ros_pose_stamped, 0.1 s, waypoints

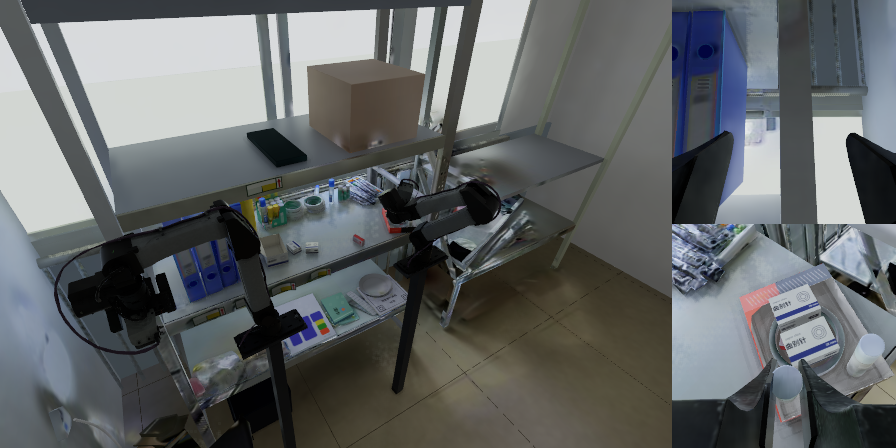R 226 -366 93, 68 -67 -29, -73 -67 -15, 17. L 112 597 233, 48 2 -87, 1 100 2, 87. Camera -678 503 901, 69 -43 -58, -53 -85 0
right_pose: {position: {x: 0.2257, y: -0.3657, z: 0.0934}, orientation: {x: 0.716, y: -0.364, z: 0.567, w: 0.182}}
right_gripper: {position: 0.0166}
left_pose: {position: {x: 0.1123, y: 0.5972, z: 0.2328}, orientation: {x: 0.007, y: 0.968, z: 0.010, w: 0.250}}
left_gripper: {position: 0.0870}

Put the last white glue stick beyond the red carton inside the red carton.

right_pose: {position: {x: 0.2302, y: -0.3648, z: 0.0756}, orientation: {x: 0.731, y: -0.349, z: 0.550, w: 0.205}}
right_gripper: {position: 0.0106}
left_pose: {position: {x: 0.1124, y: 0.5971, z: 0.2331}, orientation: {x: 0.007, y: 0.968, z: 0.010, w: 0.251}}
